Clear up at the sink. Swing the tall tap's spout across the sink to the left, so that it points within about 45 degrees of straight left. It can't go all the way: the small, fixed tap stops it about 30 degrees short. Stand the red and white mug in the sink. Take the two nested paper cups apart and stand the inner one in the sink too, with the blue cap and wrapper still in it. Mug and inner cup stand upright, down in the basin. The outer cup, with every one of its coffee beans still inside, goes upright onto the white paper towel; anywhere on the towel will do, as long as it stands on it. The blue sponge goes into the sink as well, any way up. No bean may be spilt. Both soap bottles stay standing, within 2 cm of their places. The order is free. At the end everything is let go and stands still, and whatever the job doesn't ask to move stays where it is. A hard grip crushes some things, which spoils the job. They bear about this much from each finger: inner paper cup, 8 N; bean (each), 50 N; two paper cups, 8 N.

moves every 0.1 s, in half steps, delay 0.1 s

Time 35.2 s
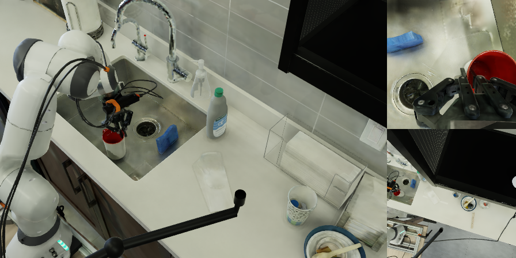C550 R427824512522591466419498442008e410678450

R505492513503496496492
R502488508
R500488504503498496522
R500488504501498497522
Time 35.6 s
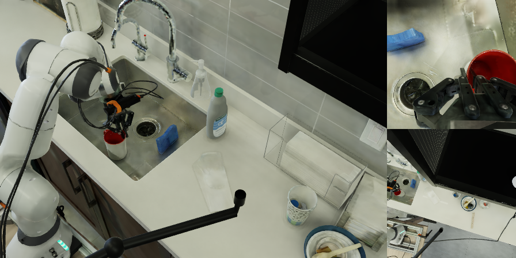C550 R428825513523591466419498442008e411680451

R500488504501498497521
R500484504502498499513
R500482504
R501484502
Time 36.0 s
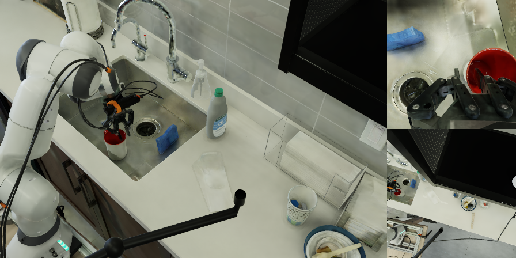C550 R428826514523591466419499441030e411680452

R502484499
R501486497
R500488496
R498492492
